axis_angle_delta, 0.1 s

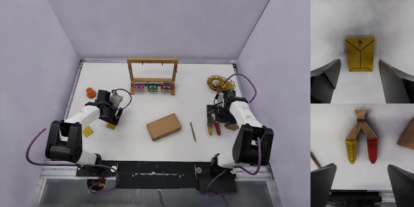R 241 -340 71, 17 -1 -99, -3 -100 0, 90. L 272 263 34, 33 -14 -93, -38 -92 0, 71. Camera -149 10 974, 50 0 -87, 1 -100 1

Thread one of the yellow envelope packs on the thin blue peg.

right position: 0.0 0.0 0.0; gripper: 9.1
left position: -0.3 -0.1 -1.5; rotation: 0.15 0.79 0.59 1.2; gripper: 7.2
